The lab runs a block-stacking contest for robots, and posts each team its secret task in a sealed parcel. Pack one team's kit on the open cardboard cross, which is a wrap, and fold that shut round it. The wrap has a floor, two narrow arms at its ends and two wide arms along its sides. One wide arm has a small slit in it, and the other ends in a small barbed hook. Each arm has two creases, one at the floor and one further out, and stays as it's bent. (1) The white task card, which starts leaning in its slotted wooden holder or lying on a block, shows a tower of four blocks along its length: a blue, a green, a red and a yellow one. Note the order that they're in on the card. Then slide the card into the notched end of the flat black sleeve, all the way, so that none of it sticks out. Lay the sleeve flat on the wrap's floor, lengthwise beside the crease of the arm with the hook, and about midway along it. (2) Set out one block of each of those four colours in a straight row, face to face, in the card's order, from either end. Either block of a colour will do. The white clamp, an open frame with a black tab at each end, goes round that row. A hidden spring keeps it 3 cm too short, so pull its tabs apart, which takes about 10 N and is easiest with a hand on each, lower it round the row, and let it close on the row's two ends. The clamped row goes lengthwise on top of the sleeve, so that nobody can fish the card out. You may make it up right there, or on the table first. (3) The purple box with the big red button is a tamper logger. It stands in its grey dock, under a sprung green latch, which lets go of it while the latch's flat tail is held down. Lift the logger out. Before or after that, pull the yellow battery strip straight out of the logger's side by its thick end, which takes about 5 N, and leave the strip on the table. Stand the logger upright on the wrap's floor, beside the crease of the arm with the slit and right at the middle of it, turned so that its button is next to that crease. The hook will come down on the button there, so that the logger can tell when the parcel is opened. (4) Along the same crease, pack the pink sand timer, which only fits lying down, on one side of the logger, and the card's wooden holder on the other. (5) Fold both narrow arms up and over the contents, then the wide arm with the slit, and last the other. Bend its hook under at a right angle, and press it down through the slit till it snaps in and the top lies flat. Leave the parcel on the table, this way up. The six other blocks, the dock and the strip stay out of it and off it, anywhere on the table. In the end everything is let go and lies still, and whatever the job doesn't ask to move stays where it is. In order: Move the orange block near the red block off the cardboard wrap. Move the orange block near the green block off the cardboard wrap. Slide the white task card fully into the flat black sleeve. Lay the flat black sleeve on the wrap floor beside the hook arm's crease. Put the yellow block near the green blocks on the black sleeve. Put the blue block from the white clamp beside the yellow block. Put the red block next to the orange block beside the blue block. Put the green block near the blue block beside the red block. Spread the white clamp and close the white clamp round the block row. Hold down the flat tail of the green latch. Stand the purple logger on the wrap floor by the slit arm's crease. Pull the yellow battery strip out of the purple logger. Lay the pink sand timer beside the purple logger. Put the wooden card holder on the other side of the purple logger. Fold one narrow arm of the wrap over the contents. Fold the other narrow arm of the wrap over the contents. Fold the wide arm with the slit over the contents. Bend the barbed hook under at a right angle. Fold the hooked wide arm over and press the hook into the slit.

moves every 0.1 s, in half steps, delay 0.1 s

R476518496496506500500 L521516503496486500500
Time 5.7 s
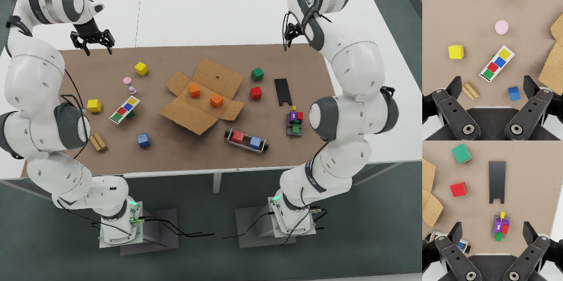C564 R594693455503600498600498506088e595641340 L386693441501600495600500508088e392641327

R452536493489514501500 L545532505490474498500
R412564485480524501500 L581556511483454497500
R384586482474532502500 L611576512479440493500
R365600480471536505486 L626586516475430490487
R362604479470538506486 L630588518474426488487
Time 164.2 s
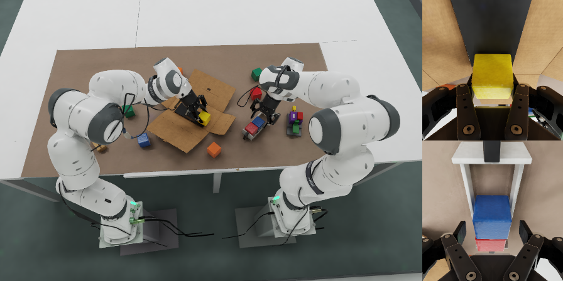C564 R559768404468588466573500432079e593639331 L493767409553579467553500585050e412650343

hold
hold
R498502501500500500460 L497500499500500500517
R498502501500500500460 L497500499500500500517
R498502501500500500460 L497500499500500500517
R498502501500500500460 L497500499500500500513
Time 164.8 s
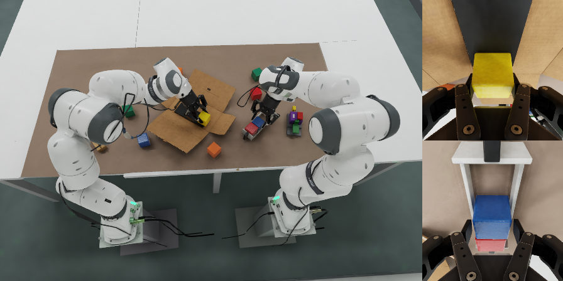C564 R559768404468588466573500432057e593639331 L493767409553578467553500585059e411650343

R498502501500500500460
R498502501500500500460
R498502501500500500460
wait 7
L492478502
L484456508
R498470501 L470426515501498502500
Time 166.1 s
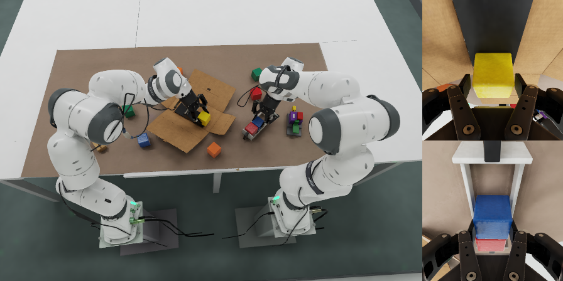C564 R559768404468588466573500432050e593639331 L493767409553578467553500585066e411649342

R498436501 L457400521
R486406503500490500490 L420412524502486504508
R474382506502484499490 L386436523502476504508
R443374511503462496490 L351470518501466506508
R419378511504442496490 L329496507500458504500
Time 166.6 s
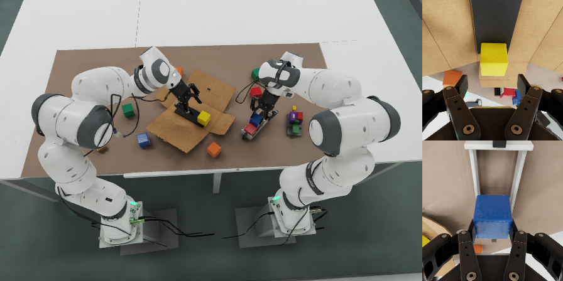C564 R554759405467587463577502436050e592639330 L481753414556578471547499588074e405645335

R400398514504424494490 L324504500500454504500
R393418522503414492490 L328504500501452502500
R393448533502412490490 L333504505503452501500
R393472542500412491490 L336502508505450502500
R394488548500412491490 L335502510505450502500
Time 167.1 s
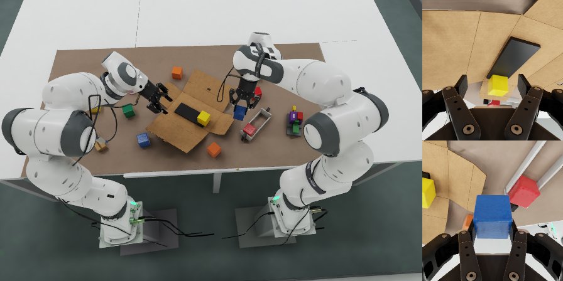C564 R532743405487588455597504478050e587641335 L448753417561578486521502598074e396641324

R394496552498412492490 L336502512505452502500
R393496553500414491490 L334502513504452500500
R392492556501414493490 L335502515505450502500
R390496557503414492490 L334502517505450502500
R388502558505416493490 L335502519505450502500
